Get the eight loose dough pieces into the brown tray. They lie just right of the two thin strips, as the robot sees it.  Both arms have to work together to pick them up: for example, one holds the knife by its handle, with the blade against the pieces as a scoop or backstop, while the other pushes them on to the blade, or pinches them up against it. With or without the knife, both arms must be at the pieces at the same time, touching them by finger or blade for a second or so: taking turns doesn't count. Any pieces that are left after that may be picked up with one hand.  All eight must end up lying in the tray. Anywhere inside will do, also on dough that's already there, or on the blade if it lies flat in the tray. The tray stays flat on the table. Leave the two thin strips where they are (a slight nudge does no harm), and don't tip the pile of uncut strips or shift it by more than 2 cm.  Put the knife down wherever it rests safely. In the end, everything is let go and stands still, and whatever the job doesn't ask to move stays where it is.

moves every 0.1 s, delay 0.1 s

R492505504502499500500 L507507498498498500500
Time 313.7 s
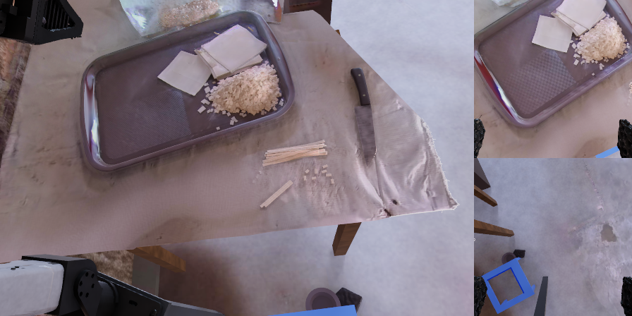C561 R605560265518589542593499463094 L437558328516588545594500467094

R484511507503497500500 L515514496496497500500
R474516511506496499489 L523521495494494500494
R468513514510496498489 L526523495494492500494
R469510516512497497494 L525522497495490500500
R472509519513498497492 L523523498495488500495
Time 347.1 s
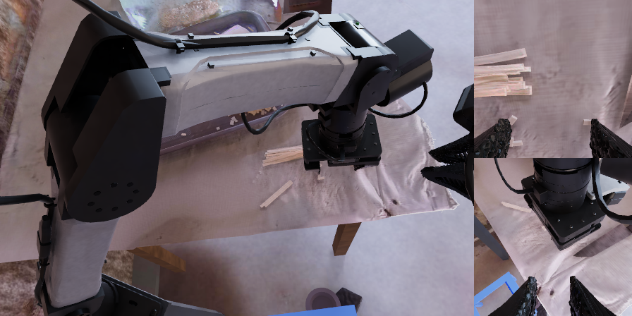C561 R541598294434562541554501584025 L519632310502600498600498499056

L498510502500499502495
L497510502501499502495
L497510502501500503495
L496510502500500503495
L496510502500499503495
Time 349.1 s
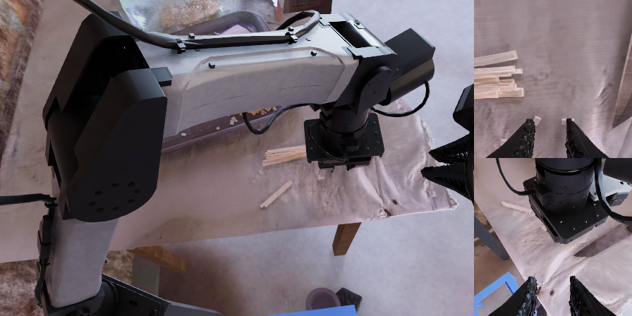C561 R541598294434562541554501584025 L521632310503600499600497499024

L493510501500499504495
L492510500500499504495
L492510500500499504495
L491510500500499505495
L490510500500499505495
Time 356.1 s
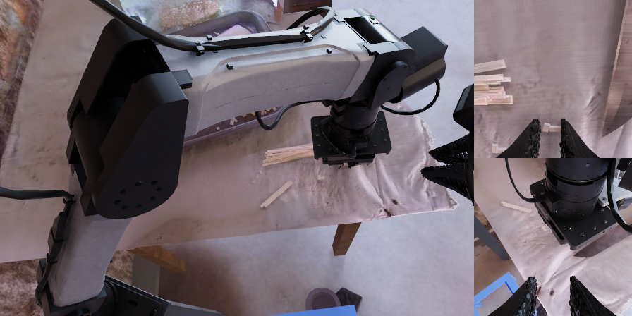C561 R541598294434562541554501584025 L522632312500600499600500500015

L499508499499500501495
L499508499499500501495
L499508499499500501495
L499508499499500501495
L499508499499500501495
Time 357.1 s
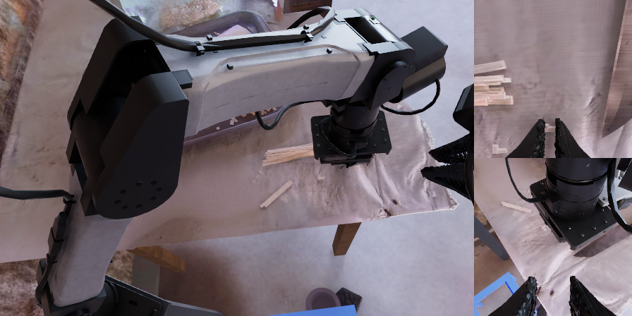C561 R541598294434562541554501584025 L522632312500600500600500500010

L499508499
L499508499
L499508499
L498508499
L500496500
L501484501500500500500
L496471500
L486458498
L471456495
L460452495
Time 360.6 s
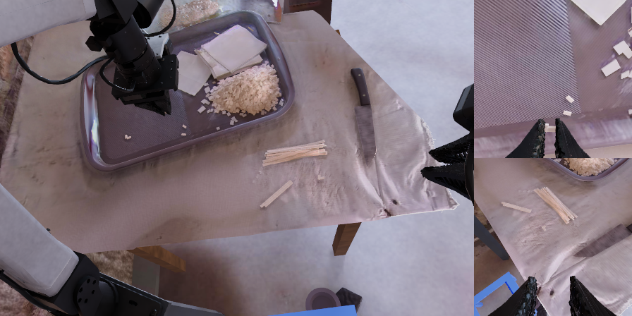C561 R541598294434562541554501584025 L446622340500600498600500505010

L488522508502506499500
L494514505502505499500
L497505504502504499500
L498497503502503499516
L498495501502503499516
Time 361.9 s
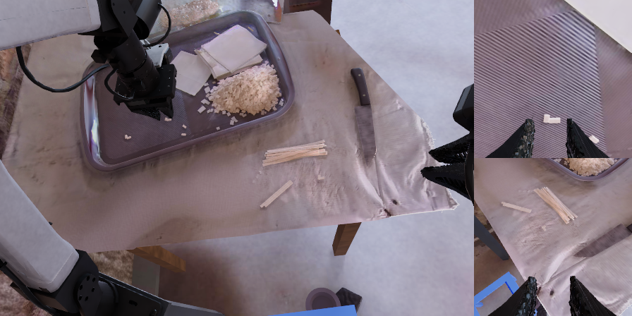C561 R541598294434562541554501584025 L443628342500600498600500502025

L506445495
L505447491
L504458487
L503468487
L502474488
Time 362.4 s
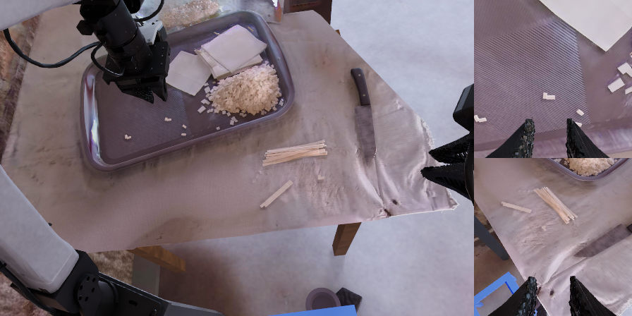C561 R541598294434562541554501584025 L444618344500600498600500501025

L502476491
L503476493503501499500
L503476494503501498500
L503476494504501498500
L503476495504501498500
L503476495504501498500
L503477495504501498500
L503477495504501498500
L503477495504501498500
L503477494503501498500
L503477495503501498500
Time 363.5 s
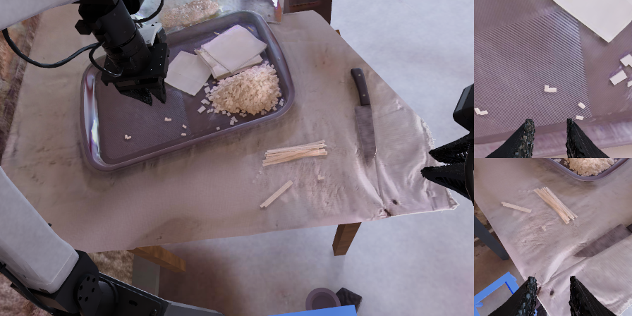C561 R541598294434562541554501584025 L444617342499600496600501501025

L503479495503501499500
L503482496503501499500
L503482497503501499500
L502482497503500499500
L502482497503500498500
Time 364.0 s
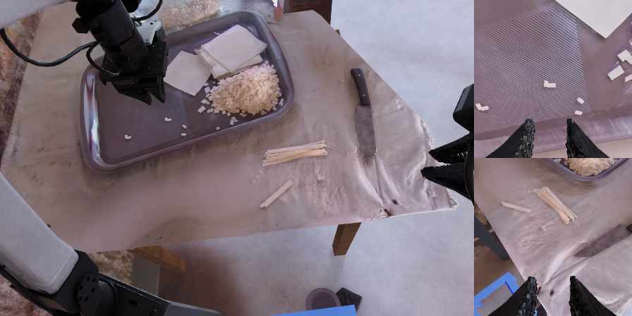C561 R541598294434562541554501584025 L444616342499600496600501501025

L502482497503500498500
L502482497503501499500
L502482497503501499500
L502483497503501499500
L502483497503500499500
L502482498503500498500
L512483493503501498500
L521484488503501498500
L533485482503501498500
L538488477503501498500
L537491475
L537493476502498498500
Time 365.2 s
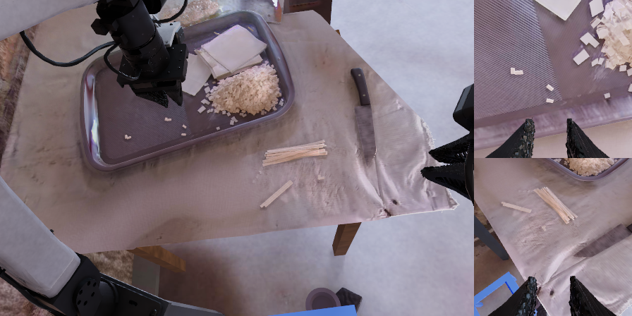C561 R541598294434562541554501584025 L455615337499600497600501497025

L538493478503497497500
L539493479503497497500
L540493479503497497500
L540494479503497497500
L540495480503497496500
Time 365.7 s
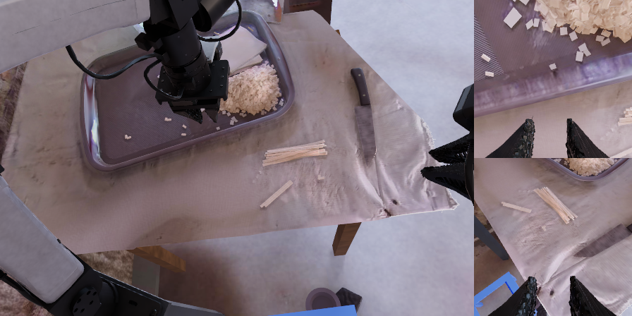C561 R541598294434562541554501584025 L472616327498600497600501495025

L541496480503497496506
L542497481502497496506
L543498482502497497500
L544500483501497497500
L544501484501497497500
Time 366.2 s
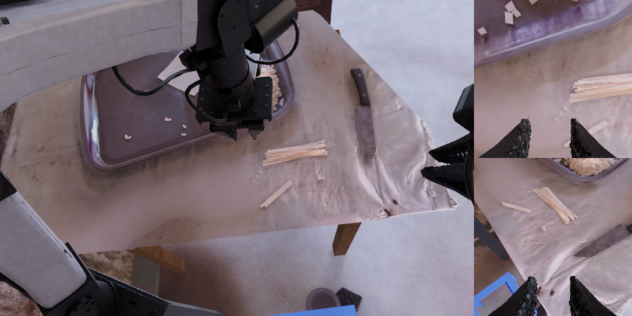C561 R541598294434562541554501584025 L488617318500600499600500494030

L543502483501498497500
L543506484501498497500
L540509485501498497500
L535510487501498497500
L529508490501498497500
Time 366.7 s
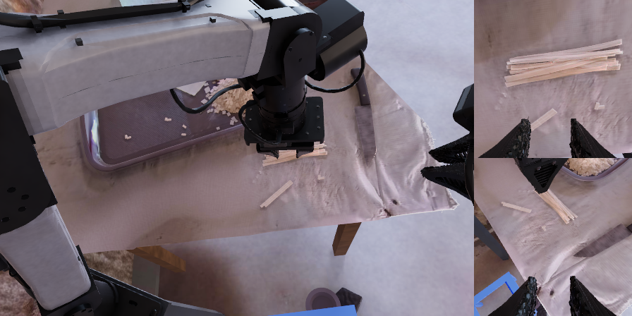C561 R541598294434562541554501584025 L502621310500600499600500494030

L521502496501498497500
L517503498501498497500
L515505499501498497500
L514508497
L513508497
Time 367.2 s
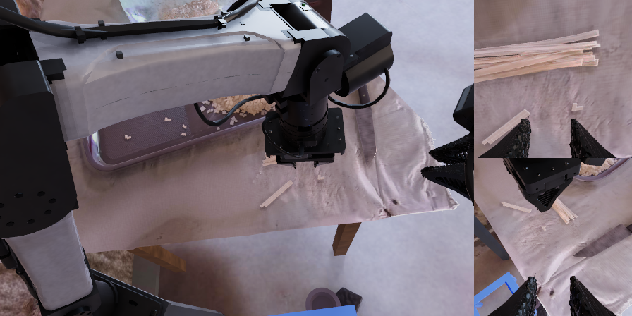C561 R541598294434562541554501584025 L507624309501600500600499495030

L512507497
L510507497
L509507497
L509508496
L508506497
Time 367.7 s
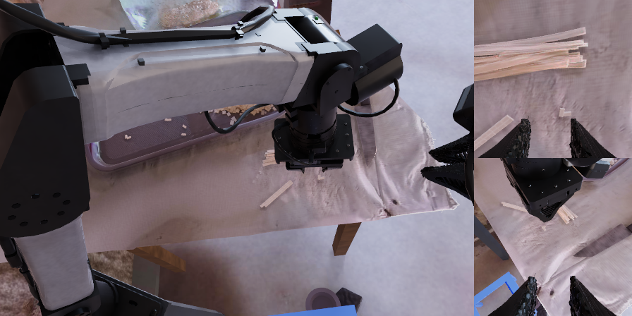C561 R541598294434562541554501584025 L510626308502600501600498496030

L506504497
L504502498
L504501498
L503501498
L503501498
L503501498
L502501498
L502501498
L503501498
L502501498
L502501498
L502501498
L502501498
L502501498
L502501498
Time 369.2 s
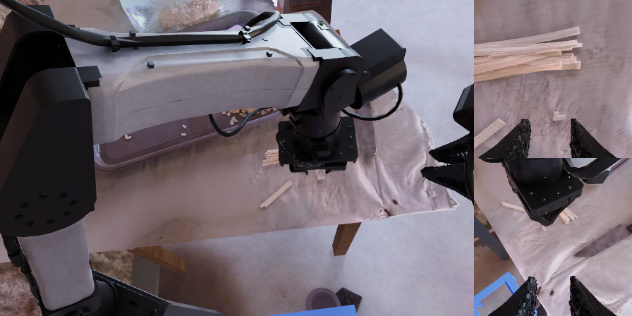C561 R541598294434562541554501584025 L511628308502600501600498496030

L502501498
L501501498
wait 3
L503505496499501501500
L505509494
L505509494498501502500
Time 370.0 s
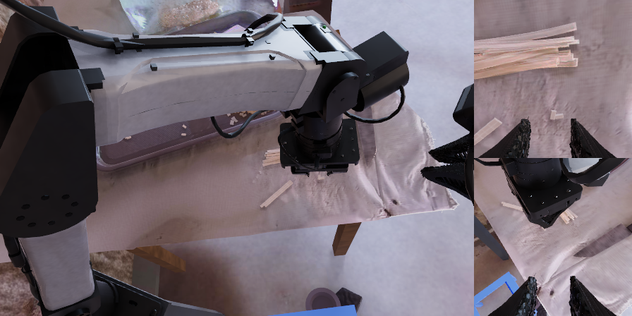C561 R541598294434562541554501584025 L512629307502600501600498495030

L503507497
L502504500499499501500
L502503501
L501504501499499501500
L501504500
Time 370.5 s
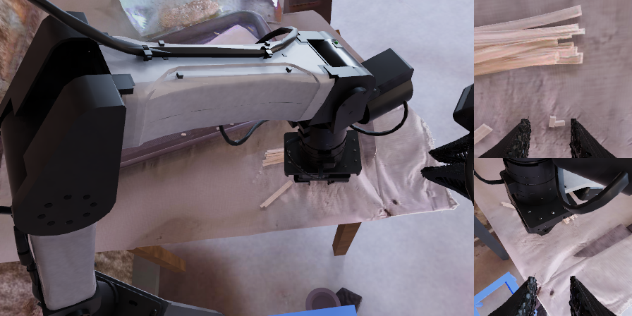C561 R541598294434562541554501584025 L512632305499600499600501495030

L500506500499500502500
L500508500
L499510499498500502500
L498510499498500502495
L498510499498500502495
L498509499498500503495
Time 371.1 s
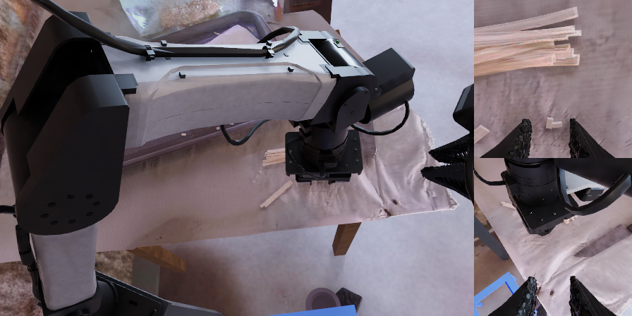C561 R541598294434562541554501584025 L512632305499600499600501495026

L496509499498500503495
L496509499498500503495
L495509499498500503495
L494509499498500504495
L494509499498500504495
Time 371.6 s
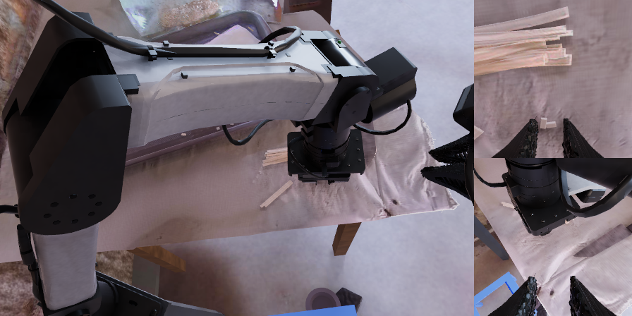C561 R541598294434562541554501584025 L513632305500600499600500495019

L494509499498500504495
L493509499498500504495
L493509499498500504495
L493509499499500504495
L493509499499500504495
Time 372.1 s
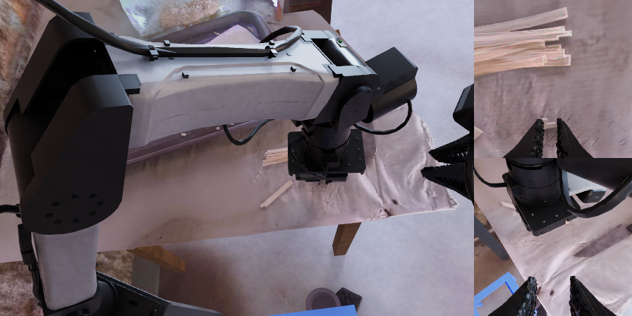C561 R541598294434562541554501584025 L513632305500600498600500495010

L493509499499500504495
L493509499499500504495
L493509499498500504495
L493509499499500504495
L493509499499500504507
L493509499499500504500
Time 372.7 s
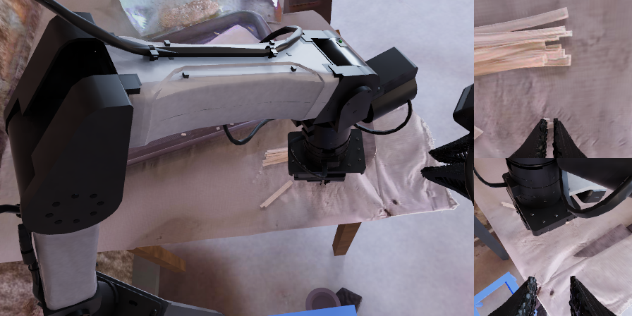C561 R541598294434562541554501584025 L513632305500600498600500495007

L493509499499500504500
L493509499499500504500
L493509499499500504500
L493509499499500504500
L493509499499500504500
L493509499499500504500
L497497500499500502500
L501484500500500500500
L495471501
L489460502
L474459503
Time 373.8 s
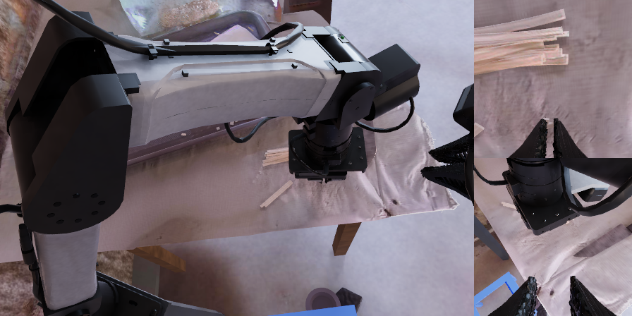C561 R541598294434562541554501584025 L513631305498600498600502495008

L462457505
L456457506
L450465509
L450474509
L450481508
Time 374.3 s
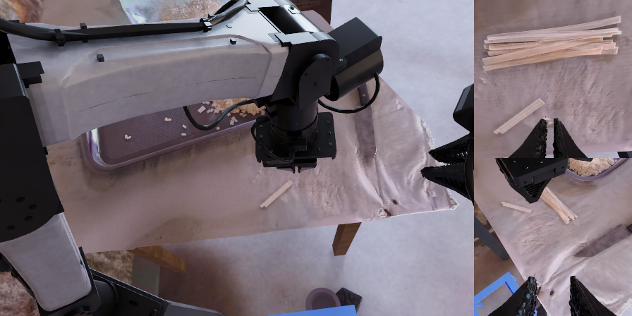C561 R541598294434562541554501584025 L501622307499600498600501497008

L451483512501503499500
L454482517502503498500
L458482520502504497500
L459483522502504497500
L459484522503505497500
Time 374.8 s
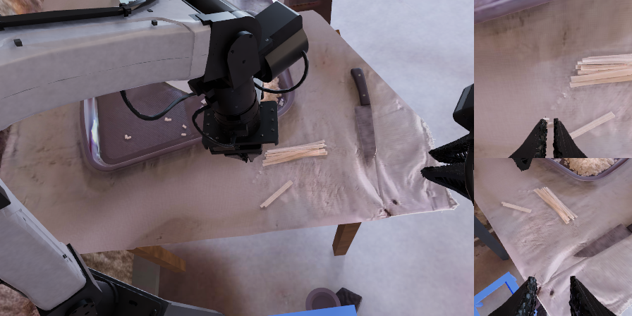C561 R541598294434562541554501584025 L483621313498600496600502499008

L459485521503505497500
L460485521503505497500
L460485523503505497500
L461486522503505498500
L459486521503505498500
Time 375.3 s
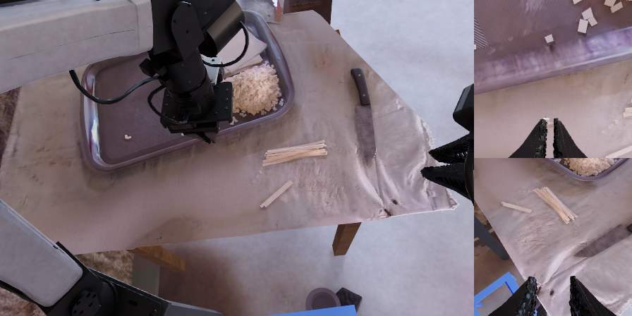C561 R541598294434562541554501584025 L468620323499600496600501500008

L459486520503506498500
L460486520503506498500
L460486520504506498500
L460487521504506499500
L461488522504505499500
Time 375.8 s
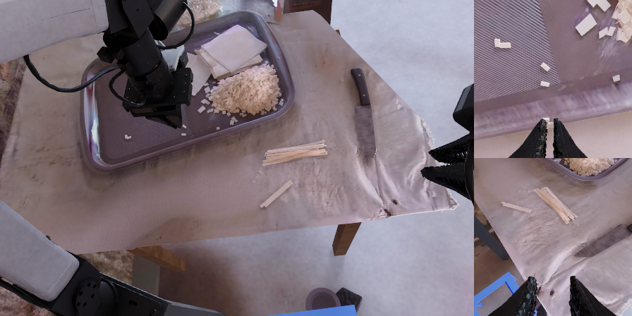C561 R541598294434562541554501584025 L451620332500600496600500499008

L465499523504505499500
L469510523504505499500
L475517520503505499500
L481520516503505500500
L486521511503505500500
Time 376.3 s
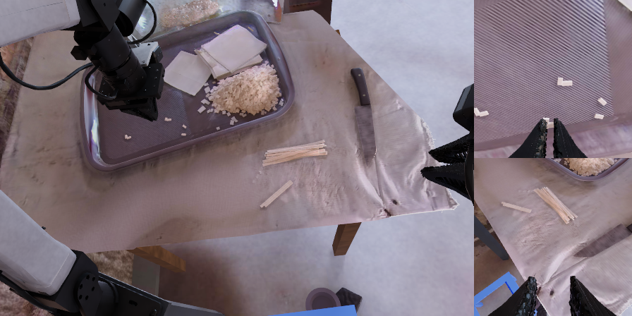C561 R541598294434562541554501584025 L440624338500600496600499499008

L491514507503504500500
L493507506503503500500
L494499506504502500518
L494497504503502500518
L493497502502501500511
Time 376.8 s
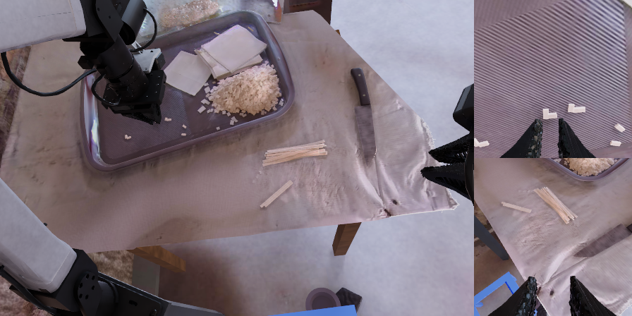C561 R541598294434562541554501584025 L439629340501600498600499496019

L493497501
L493497501
L494497500
L495489500
L497480499
L500465499
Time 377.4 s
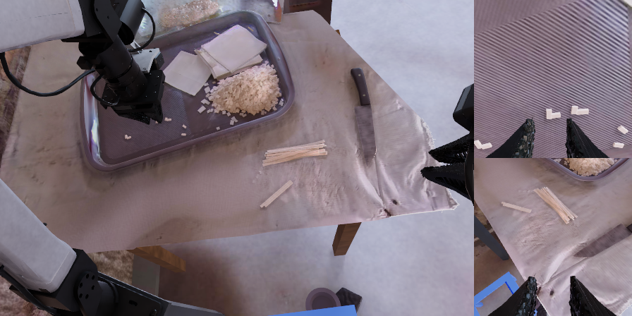C561 R541598294434562541554501584025 L438629340501600498600499496025

L503449499
L504444500503501500500
L503446496
L502461491
L502474490
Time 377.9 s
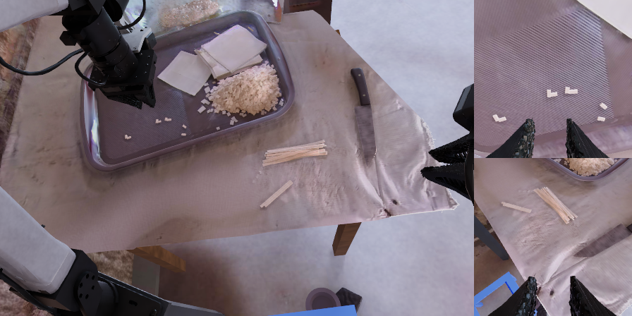C561 R541598294434562541554501584025 L439617342501600499600499495025

L501481492
L501482495
L501482497
L502482498
L502482499503500500500
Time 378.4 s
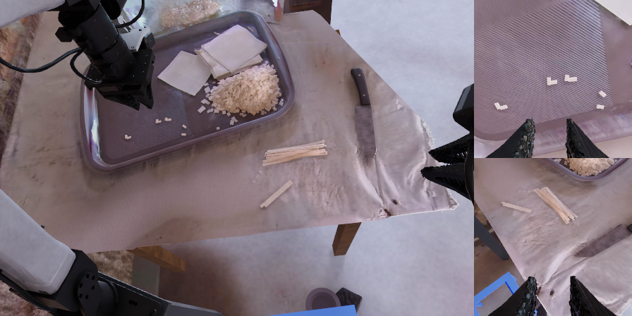C561 R541598294434562541554501584025 L439617340500600496600500495025

L502482499503500500500
L501482499503500500500
L501482499503500500500
L501482499503500500500
L501482500504500500500
L502482500504500500500
L501482500504500500500
L501482500504500500500
L501482500504500500500
L501482500504500500500
L501482500504500500500
L501483500503500499500
L501487501
L500494500
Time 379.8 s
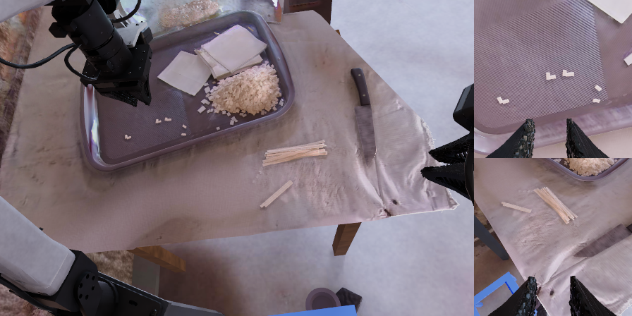C561 R541598294434562541554501584025 L439613340501600499600499495025

hold
hold
hold
hold
hold
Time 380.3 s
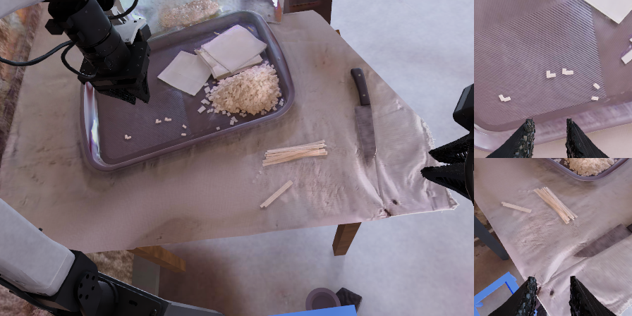C561 R541598294434562541554501584025 L439612340501600499600499495025

hold
hold
hold
hold
hold
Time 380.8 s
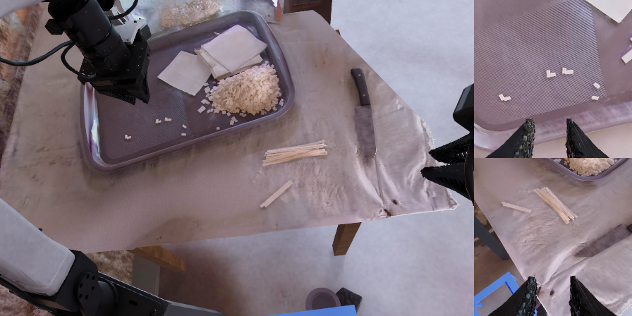C561 R541598294434562541554501584025 L439612340500600499600499495025

hold
hold
hold
hold
hold
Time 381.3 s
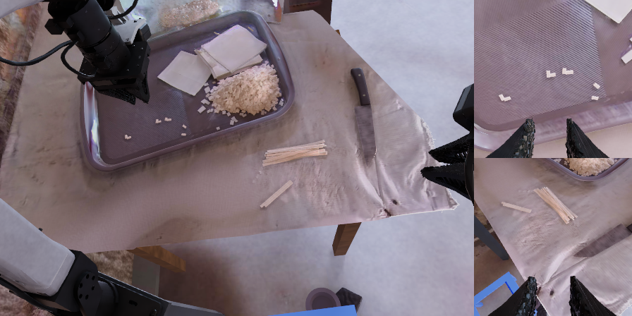C561 R541598294434562541554501584025 L439612340501600499600499495025

done
